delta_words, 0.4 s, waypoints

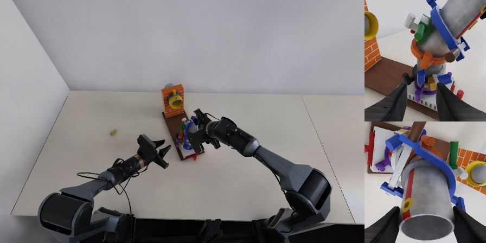R 75 694 445, -22 81 55, -49 -58 65, 56. L -73 758 404, 65 34 68, 72 0 -70, 30. Camera 929, 0 82 57, 100 0 0

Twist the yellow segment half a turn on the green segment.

R right 2 down 2 near 2 tipnear 9 cw 15 tipleft 12 close 5 L open 1
